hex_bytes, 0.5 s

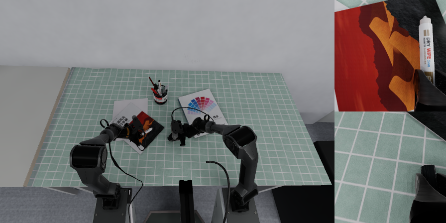R 20 920 385, -64 76 -10, -13 2 99, 16. L -154 915 400, 44 86 28, 56 -2 -83, 14. Camera 949, 0 86 52, 100 0 0

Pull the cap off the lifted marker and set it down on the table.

7B37FE85D7FB8097FF9937BE8008718008008009A8
